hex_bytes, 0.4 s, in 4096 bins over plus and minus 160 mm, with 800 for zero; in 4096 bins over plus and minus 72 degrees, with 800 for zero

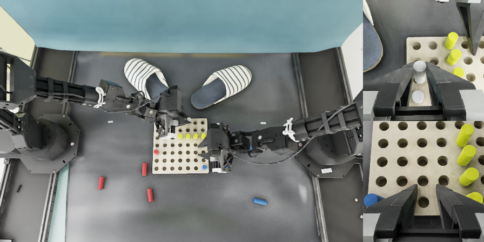R 57 754 134, -71 70 1, 1 0 100, 21. L 9 720 231, 77 64 -1, -1 -1 -100, 11. Camera 783, -1 95 30, 100 1 0

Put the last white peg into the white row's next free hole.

7FE800802800800800AAC7BD7E383C8097F57FBFFF
